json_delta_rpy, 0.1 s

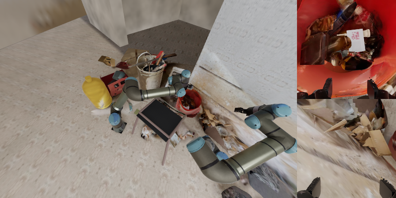R 367 -564 414, 47 1 -88, 1 100 1, 88. L 501 -83 288, 6 -15 -99, -98 16 -9, 56. Camera -297 17 1163, 56 22 -80, 36 -93 0

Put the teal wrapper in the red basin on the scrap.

{"left": {"position": {"x": 13.2, "y": 30.1, "z": -12.5}, "rotation": {"roll": 0.7, "pitch": -0.4, "yaw": -2.3}}}
